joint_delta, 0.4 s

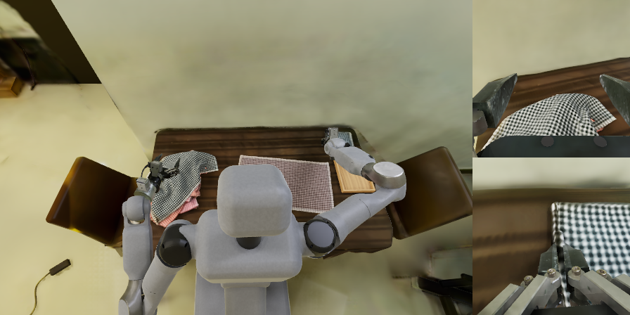R joints -152 -29 85 72 105 -13 20, 665 -526 6, 66 -22 -72, -10 -97 21, 9. L joints 96 -60 -70 -134 -39 32 24, 423 329 234, 93 -26 -26, -28 -96 -1, 88. Camera -162 43 1214, 51 -2 -86, -2 -100 1

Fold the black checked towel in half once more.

R529521504511497465488491
